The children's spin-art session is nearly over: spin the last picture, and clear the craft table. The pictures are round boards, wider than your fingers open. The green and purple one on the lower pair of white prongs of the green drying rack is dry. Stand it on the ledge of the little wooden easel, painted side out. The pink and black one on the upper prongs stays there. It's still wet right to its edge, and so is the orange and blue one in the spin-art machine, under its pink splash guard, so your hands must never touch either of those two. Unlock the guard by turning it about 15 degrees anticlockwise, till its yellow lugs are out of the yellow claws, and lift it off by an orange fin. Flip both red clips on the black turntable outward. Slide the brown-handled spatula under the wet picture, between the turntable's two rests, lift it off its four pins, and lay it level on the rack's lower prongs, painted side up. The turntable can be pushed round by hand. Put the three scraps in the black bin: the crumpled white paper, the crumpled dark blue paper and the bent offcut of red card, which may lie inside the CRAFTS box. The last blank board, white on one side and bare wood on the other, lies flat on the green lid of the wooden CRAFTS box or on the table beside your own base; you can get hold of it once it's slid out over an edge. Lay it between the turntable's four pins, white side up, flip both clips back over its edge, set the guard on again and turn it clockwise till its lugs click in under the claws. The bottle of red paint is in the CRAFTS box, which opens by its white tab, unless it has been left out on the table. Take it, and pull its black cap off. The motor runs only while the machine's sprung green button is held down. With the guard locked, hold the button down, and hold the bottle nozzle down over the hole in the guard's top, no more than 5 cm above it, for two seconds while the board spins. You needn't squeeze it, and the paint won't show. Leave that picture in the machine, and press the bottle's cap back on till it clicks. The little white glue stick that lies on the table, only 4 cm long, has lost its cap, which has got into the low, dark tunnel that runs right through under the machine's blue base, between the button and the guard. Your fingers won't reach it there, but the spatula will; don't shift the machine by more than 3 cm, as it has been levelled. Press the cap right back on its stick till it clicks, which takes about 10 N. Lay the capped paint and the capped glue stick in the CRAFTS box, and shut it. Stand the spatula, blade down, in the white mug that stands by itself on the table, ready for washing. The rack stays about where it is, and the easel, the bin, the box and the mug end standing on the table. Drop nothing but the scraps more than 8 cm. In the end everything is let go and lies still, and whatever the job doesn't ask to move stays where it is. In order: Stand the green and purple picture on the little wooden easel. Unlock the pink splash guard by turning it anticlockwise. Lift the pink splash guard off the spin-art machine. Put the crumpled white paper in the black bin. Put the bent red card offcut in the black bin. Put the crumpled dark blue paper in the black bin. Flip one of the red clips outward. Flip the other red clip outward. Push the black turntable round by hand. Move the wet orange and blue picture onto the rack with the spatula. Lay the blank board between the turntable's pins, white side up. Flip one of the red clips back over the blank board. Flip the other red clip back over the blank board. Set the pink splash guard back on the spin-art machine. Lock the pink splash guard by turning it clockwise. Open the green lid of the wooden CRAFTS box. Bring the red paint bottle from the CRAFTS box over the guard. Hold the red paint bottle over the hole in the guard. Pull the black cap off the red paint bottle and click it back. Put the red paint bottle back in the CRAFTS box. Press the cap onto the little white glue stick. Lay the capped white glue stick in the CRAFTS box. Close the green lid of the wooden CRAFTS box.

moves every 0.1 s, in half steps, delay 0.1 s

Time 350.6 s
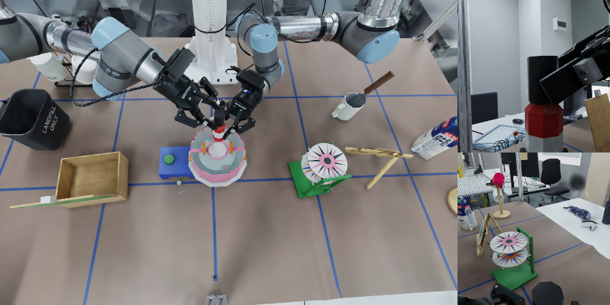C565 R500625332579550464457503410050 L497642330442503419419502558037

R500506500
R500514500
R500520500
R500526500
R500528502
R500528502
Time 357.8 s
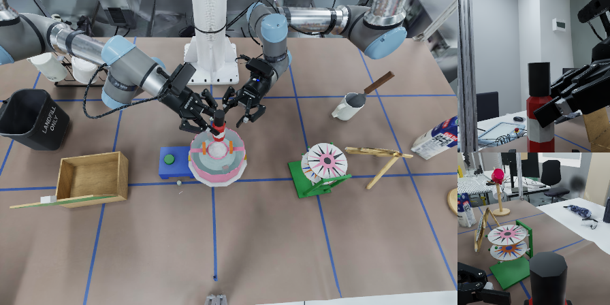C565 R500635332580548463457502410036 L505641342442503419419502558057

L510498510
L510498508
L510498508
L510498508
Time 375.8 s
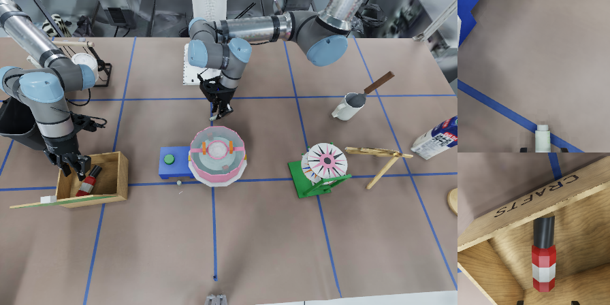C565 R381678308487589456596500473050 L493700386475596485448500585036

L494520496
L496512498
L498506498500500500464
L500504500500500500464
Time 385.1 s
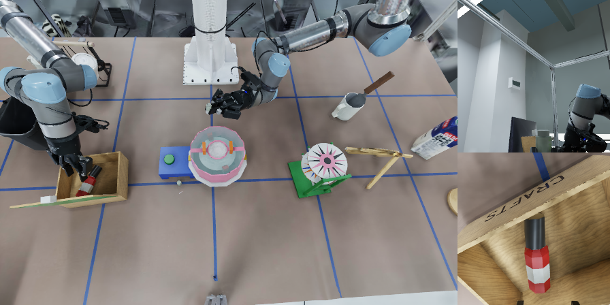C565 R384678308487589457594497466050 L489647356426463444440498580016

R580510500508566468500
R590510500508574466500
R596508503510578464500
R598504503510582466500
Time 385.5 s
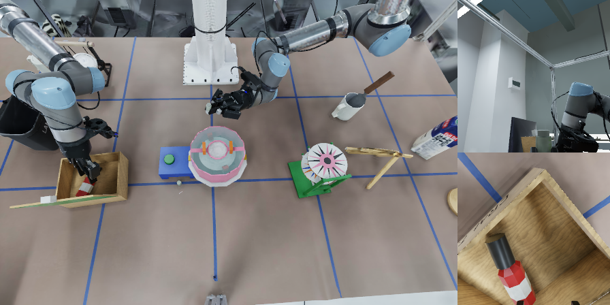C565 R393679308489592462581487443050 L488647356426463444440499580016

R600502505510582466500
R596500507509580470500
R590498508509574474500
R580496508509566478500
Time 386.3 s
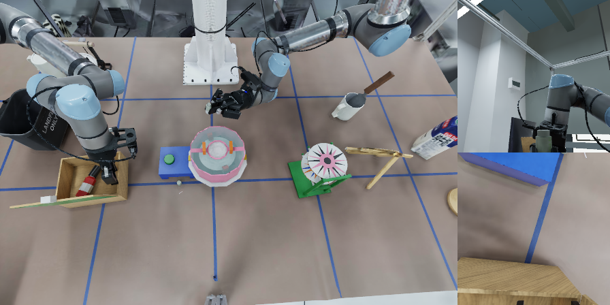C565 R413679309491596474531478407050 L488647356426463444440498580016

R510502502502508498500
R504502502
hold
hold
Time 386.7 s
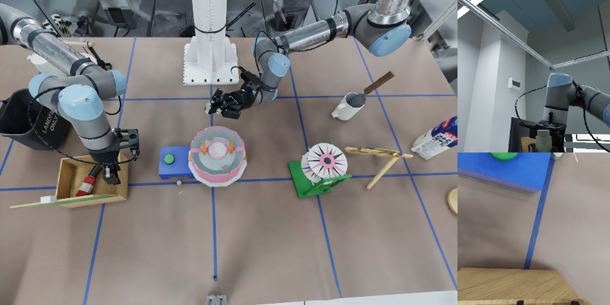C565 R415679309491597475528479406050 L488647356426463444440498580016

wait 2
R502500500
R506502498500506498500
R512506499500512496500
R520510497502522494500
R528514497504532490500
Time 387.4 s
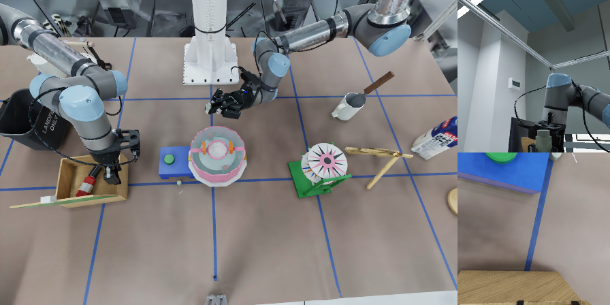C565 R415679309491597476524479405050 L488647356426463444440498580016

R536516496505542488500
R544520496507552486500
R552522497507560486500
R560524495509568484500
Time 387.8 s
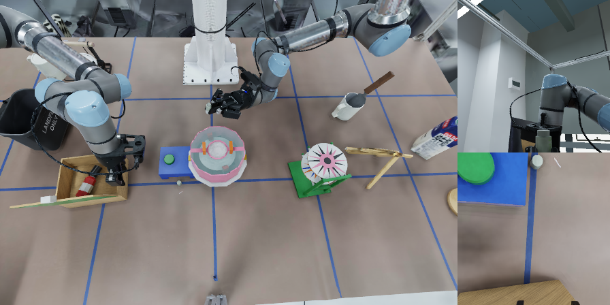C565 R419681309492598479509480402050 L488647356426463444440498580016

R566524495509574484500
R570524497511580485500
R576524498511584485500
R578522500513588485500
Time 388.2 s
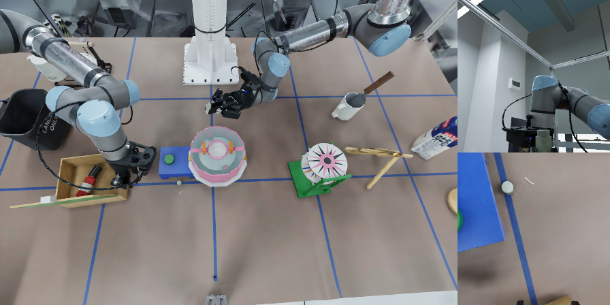C565 R427684308493599485478484404050 L488647356426463444440498580016

R582520500513592487500
R584518502513592489500
R586516502514594491500
R586512504514592493500
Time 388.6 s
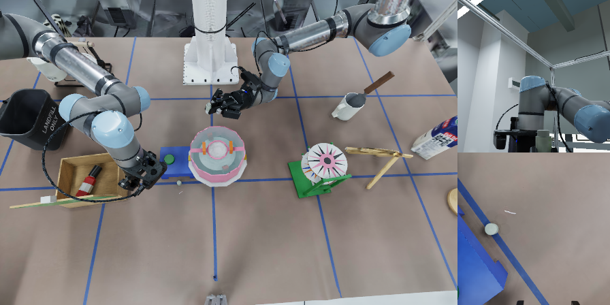C565 R438687308495600494439492421050 L488647356426463444440498580016

R584510504514592493500
R582508506514588495500
R578504506514584497500
R574502506512580499500
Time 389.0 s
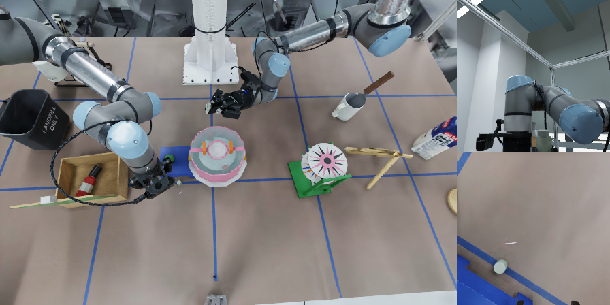C565 R447688309497600501417497445050 L488647356426463444440498580016

R570500505512574499500
R564500507512568501500
R556500507510560500500
R548498506508550500500
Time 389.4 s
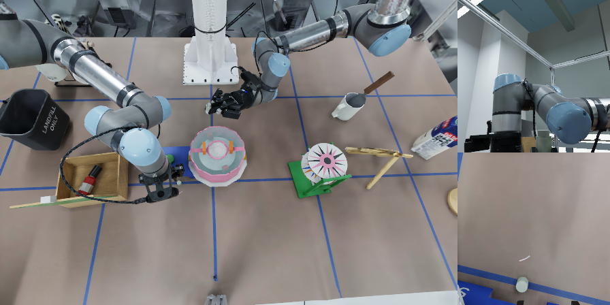C565 R455688309498600507404500474050 L488647356426463444440498580016

R538498506506540502500
R528498503504528502500
R518498503504518500500
R510500500502510500500
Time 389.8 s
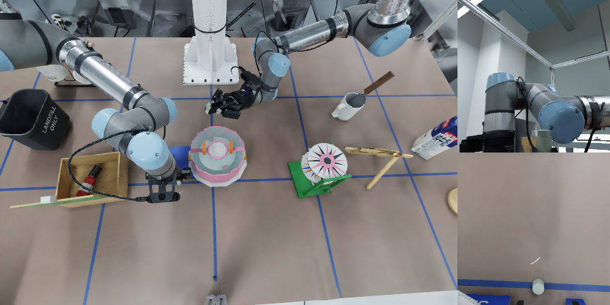C565 R460688310499600510400500493050 L488647356426463444440498580016

R506500500
hold
hold
hold
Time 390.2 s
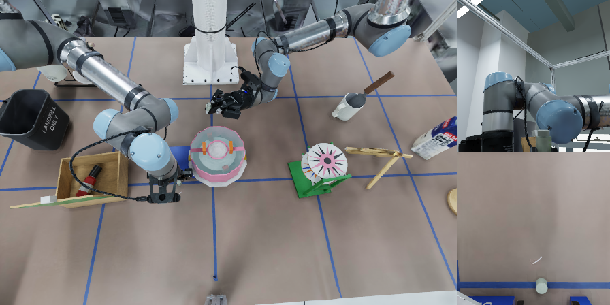C565 R461688310499599511400500495050 L488647356426463444440498580016

hold
hold
hold
R500512502500500500480
R502524502500500500480
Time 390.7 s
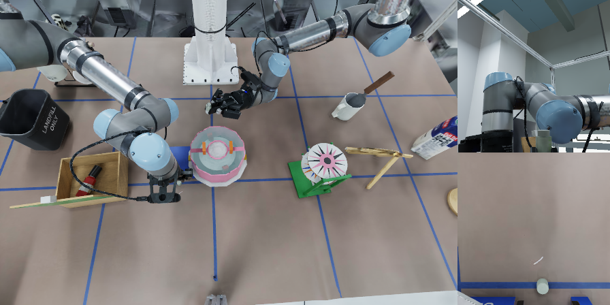C565 R461688310500599510400500495050 L488647356426463444440498580016

R502536504500500500480
R504542504
R504546504500498500487
R504538504
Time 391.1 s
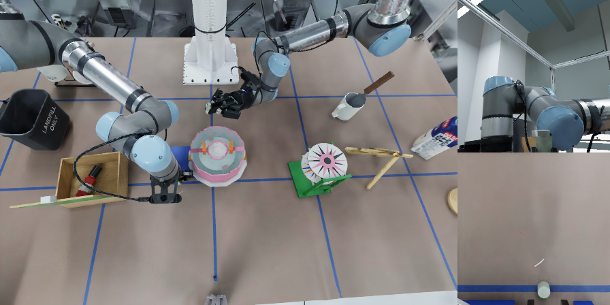C565 R461692311500599511400500495029 L488647356426463444440498580016

R502540504
R502540504
R500540504
R500542504
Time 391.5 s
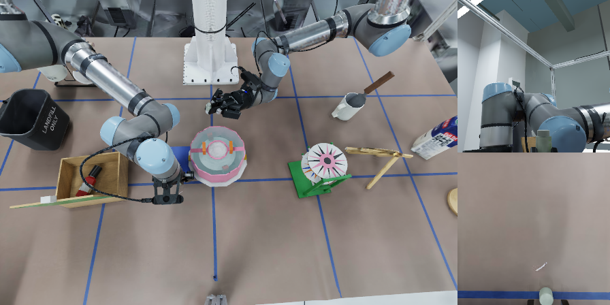C565 R462697311500599511400500494030 L488647356426463444440498580016

R500544504
R500542504
R500532504
R500522504
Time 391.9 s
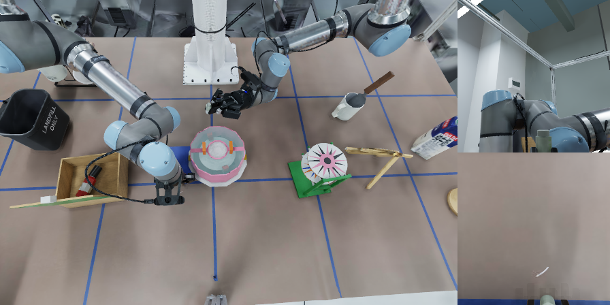C565 R462702312500599511400500494030 L488647356426463444440498580016

R500512502500500500470
R500506502500500500470
R498502500500500500470
R498502500
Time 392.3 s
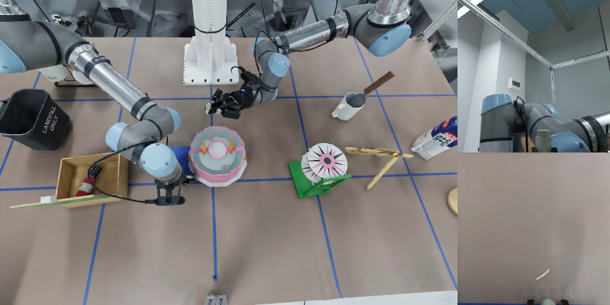C565 R462704312500599511400500494023 L488647356426463444440498580016

R498500500500500502477
R498500500500500502484
R498500500500500502484
R498500500500500500484
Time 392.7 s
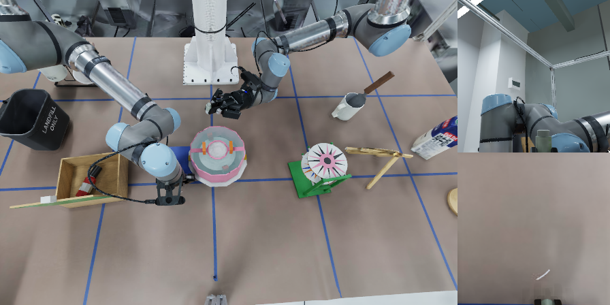C565 R462704312499599510400500494016 L488647356426463444440498580016

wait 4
R500488500
R500476500
R500464500
R500458498
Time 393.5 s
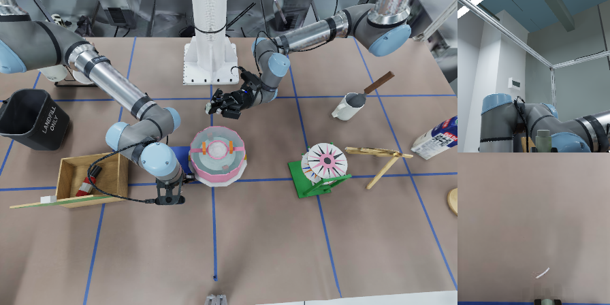C565 R462703312500599511400500494016 L488647356426463444440498580016

R498454498
R498452498
R498450498
R498452498
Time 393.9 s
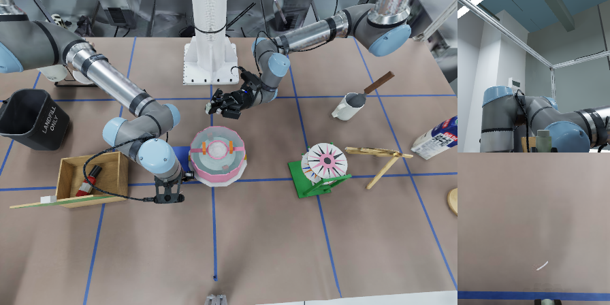C565 R462698312500599511400500494016 L488647356426463444440498580016

R498462496
R498474496
R500484496
R500490498
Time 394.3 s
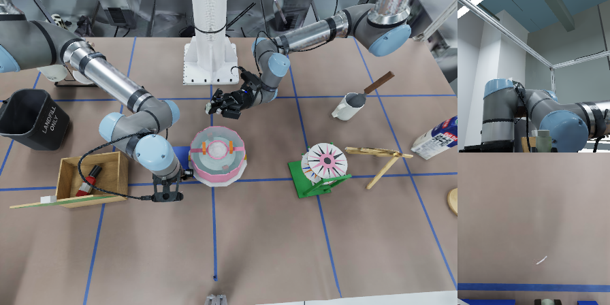C565 R462693312500599511400500494016 L488647356426463444440498580016

R500494498
R500496498
hold
hold
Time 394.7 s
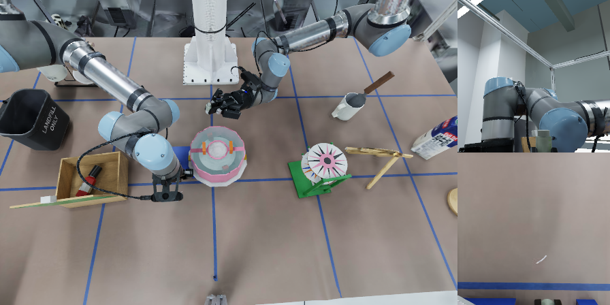C565 R462692312500599511400500494016 L488647356426463444440498580016

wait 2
R504488500
R516454503
R530406505500498502490
R543348514498498504490
R551300524498496506490
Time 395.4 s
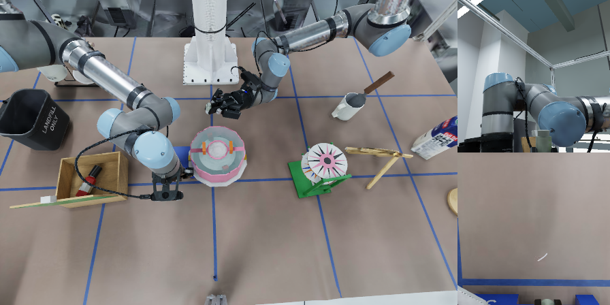C565 R463686312499599510400500494016 L488647356426463444440498580016

R548266538498496506490
R538252550498494506490
R525258557498494506490
R513288559498496504490
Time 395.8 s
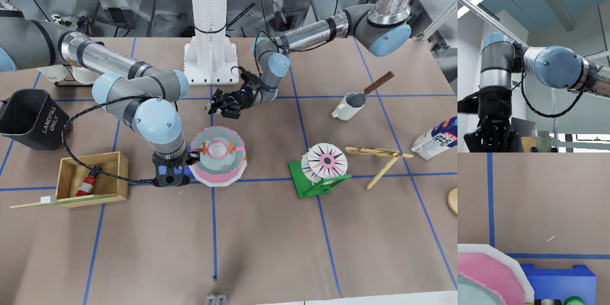C565 R469662316497599510400497492016 L488647356426463444440498580016

R506336550
R500392536
R499436522
R499466512
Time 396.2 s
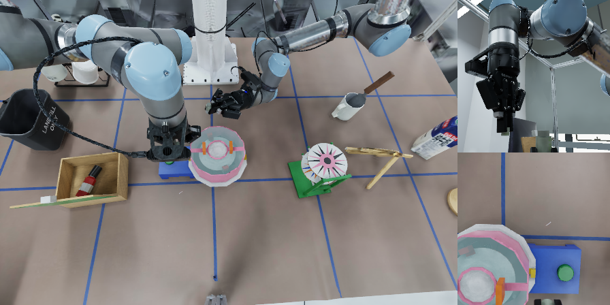C565 R470641322495599509400496491016 L488647356426463444440498580016

R502482506
R502492502
R502496502
hold
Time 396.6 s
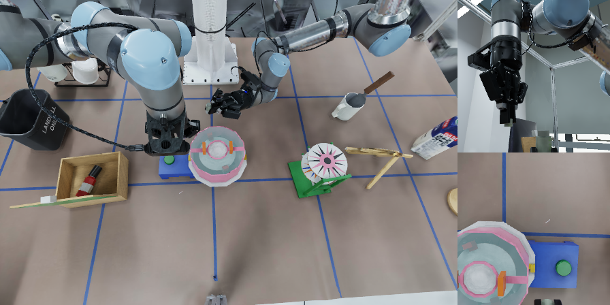C565 R470637323495599509400496491016 L488647356426463444440498580016

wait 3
R532498542500498502490
R592484637498494506490
R641466731498492508490
R626468712498492508490
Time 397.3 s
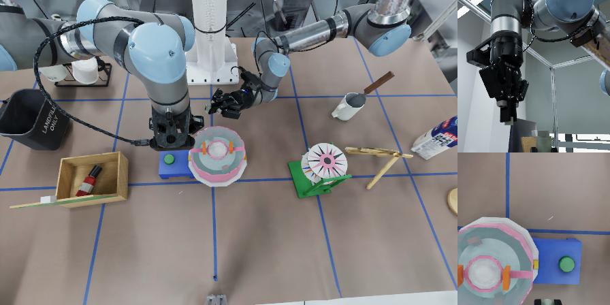C565 R474637328494599508401495490016 L488647356426463444440498580016

R612464706496494506490
R571474642498496504490
R544482590
R524490551
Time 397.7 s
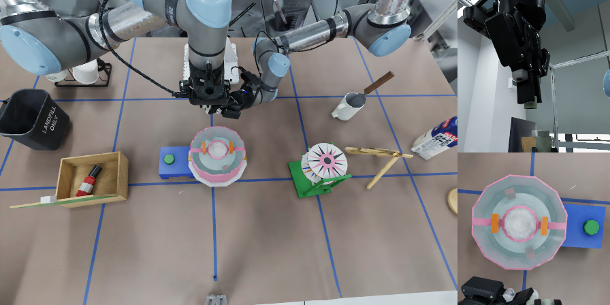C565 R488633352491599507401492487016 L488647356426463444440498580016

R511494527
R505498514
R502500508
hold
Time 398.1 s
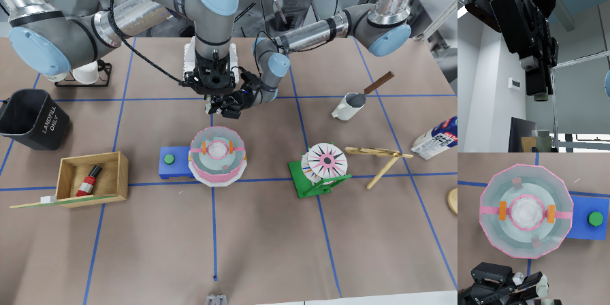C565 R490632357491599507401492487016 L488647356426463444440498580016

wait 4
R500506498
R500512498
R500516498
R500520500
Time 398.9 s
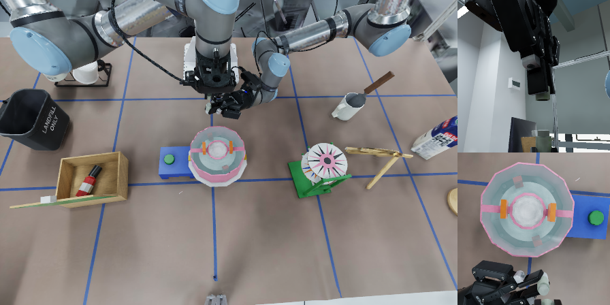C565 R490632357491599507401492487016 L488647356426463444440498580016

R500520500
R500520500
R500518500
R500518500
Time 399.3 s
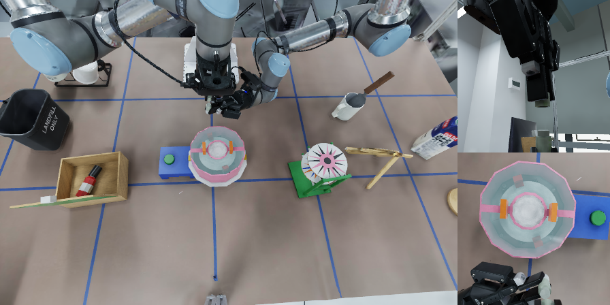C565 R490634358491599507401492487016 L488647356426463444440498580016

R500516500
R500516500
R500514500
R498512500
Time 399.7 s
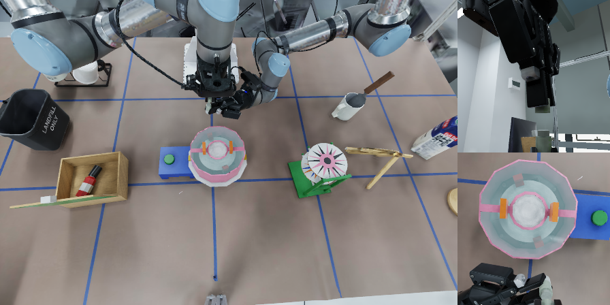C565 R491636358491599507401492487016 L488647356426463444440498580016

R498512500
R498512500
R498512500
R498512500
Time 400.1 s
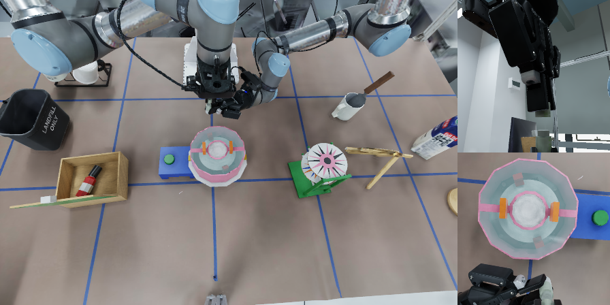C565 R491637358491599507401492487016 L488647356426463444440498580016

R498512500
R498512500
R498512498
R498512498
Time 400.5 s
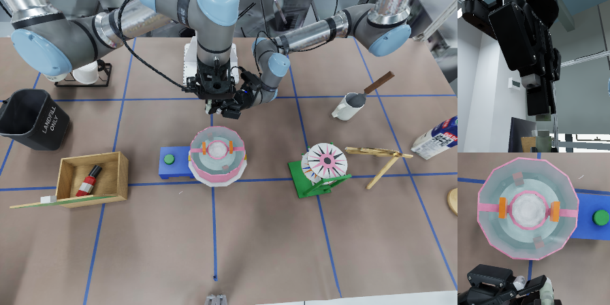C565 R490637358491599507401492487016 L488647356426463444440498580016

R498510498
R500508500
R500506500
R500504500
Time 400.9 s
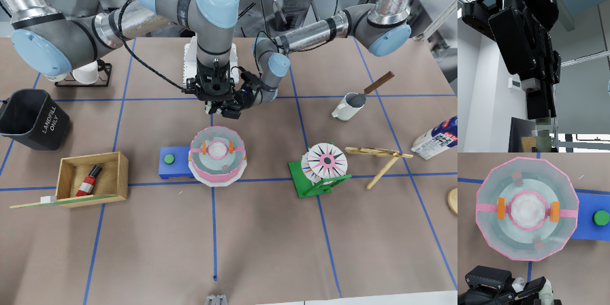C565 R490638358491599507401492487016 L488647356426463444440498580016

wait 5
R500502500
R500504500
R500506500
R500508500
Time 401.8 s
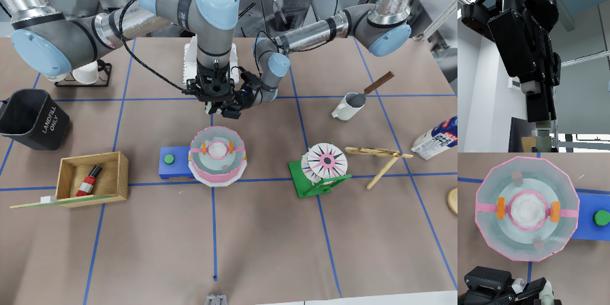C565 R490639358491599507401492487016 L488647356426463444440498580016

R500508500
R500508500
R500508500
R500508500
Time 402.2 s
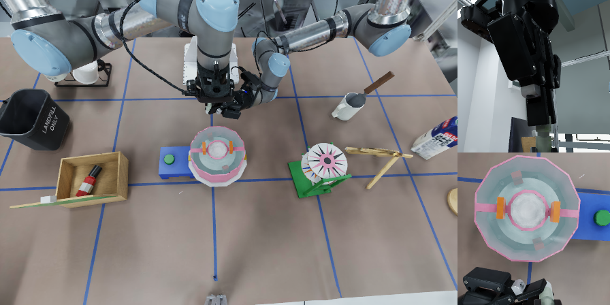C565 R490640358491599507401492487016 L488647356426463444440498580016

R500508500
R500508500
R498508500
R498508500
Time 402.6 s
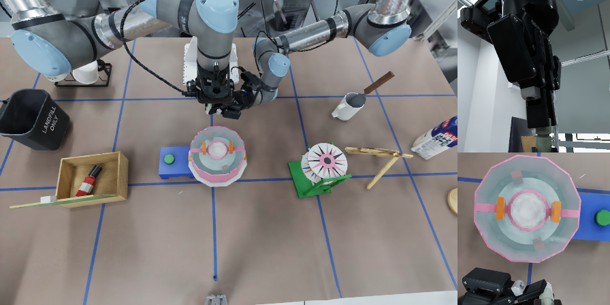C565 R490641357491599507401492487016 L489647356426463443440499580016

R498510500
R498508500
R498506500
R498504500
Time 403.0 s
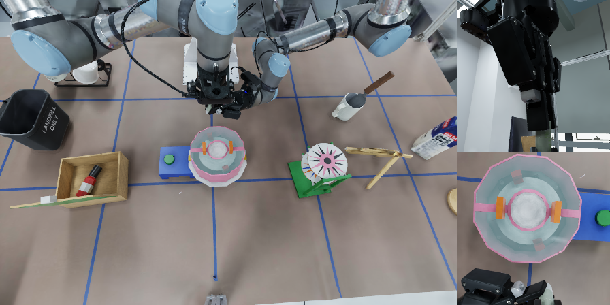C565 R490642358491599507401492487016 L489647356426463444440499580016

R498504500
R498504500
R498504500
R498504500
R498504500
R498504500
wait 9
R498500500
R498498500
R498496500
R498494500
R498494500
R498496500
R498496500
hold
hold
hold
L500500500500498500520
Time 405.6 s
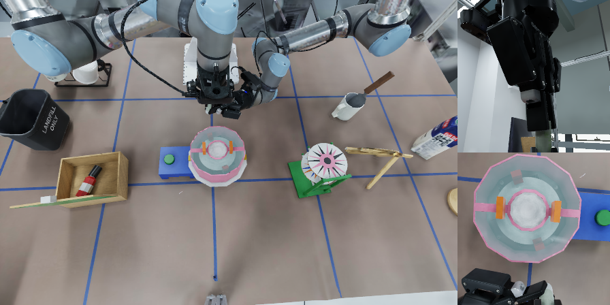C565 R490641358491599507401492487016 L488647356426463444440498580016

L500500500500498500520
L500500500500498500520
L500500500500500500520
L500502500500500500517
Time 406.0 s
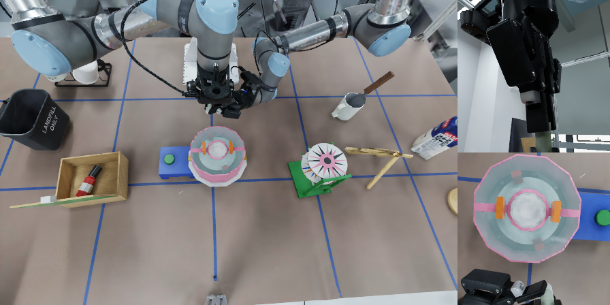C565 R490641358491599507401492487016 L488646356427462443439498580034

L504510500
L504510500
L504510500
L504508500
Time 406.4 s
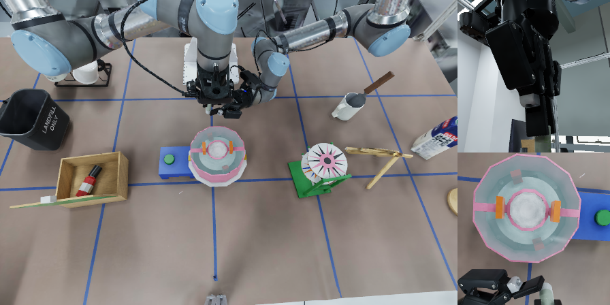C565 R490641358491599507401492487016 L488646356427462443439498579036

L502506500
hold
hold
hold
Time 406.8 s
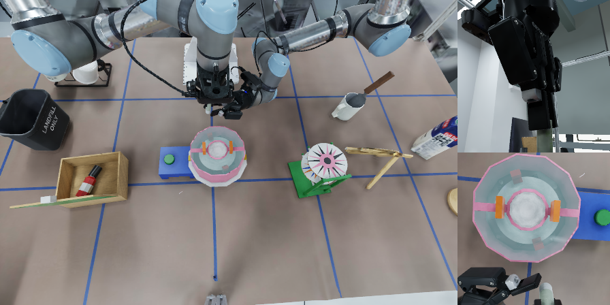C565 R490641358491599507401492487016 L489647356427463443439498579036

L508502506
L517506513
L525510519
L529510523
L531510524
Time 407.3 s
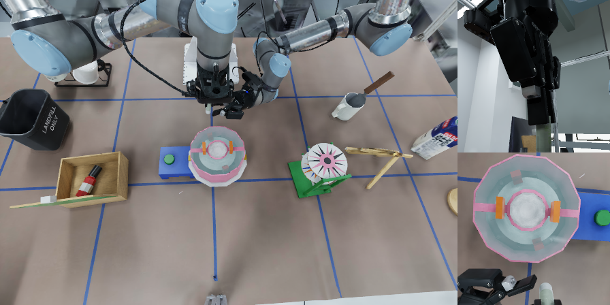C565 R490641358491599507401492487016 L490649358426463443440498580036

L529510523
L527510519
L525508517
L521508517
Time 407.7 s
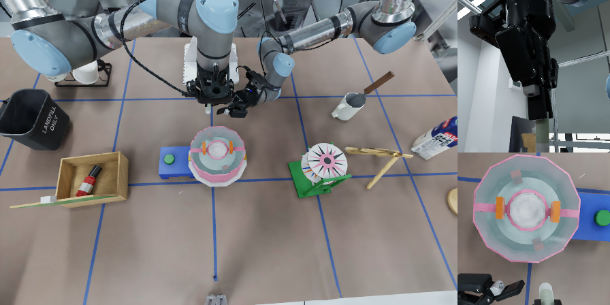C565 R490641358491599507401492487016 L494650360426463443440498580036

L519506515
L517506515
L517504513
L515504511
